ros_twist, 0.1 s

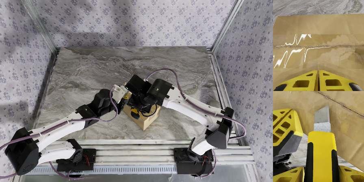R 185 -1 223, 20 33 -92, -31 -87 -38, 35. L 254 47 174, 61 -62 -50, -71 -70 0, 0. Camera -160 -5 957, 50 0 -86, -1 -100 0

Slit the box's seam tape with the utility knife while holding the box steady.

right_twist: {linear: {x: 0.000, y: 0.000, z: 0.000}, angular: {x: -0.01, y: -0.01, z: 0.03}}
right_gripper: {position: 0.000}
left_twist: {linear: {x: 0.000, y: 0.000, z: -0.006}, angular: {x: 0.00, y: 0.00, z: 0.00}}
left_gripper: {position: 0.000}
